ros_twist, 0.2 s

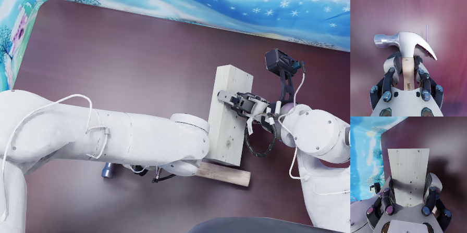R 484 -21 135, 41 62 -66, 6 -74 -67, 85. L 351 181 26, 3 47 -88, 100 -7 -1, 32. Camera 169 54 1025, 28 5 -96, 17 -99 0

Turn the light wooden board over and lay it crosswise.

right_twist: {linear: {x: 0.006, y: -0.002, z: 0.014}, angular: {x: 0.29, y: -0.03, z: -0.03}}
right_gripper: {position: 0.044}
left_twist: {linear: {x: -0.004, y: -0.019, z: -0.027}, angular: {x: 0.00, y: 0.01, z: 0.00}}
left_gripper: {position: 0.000}
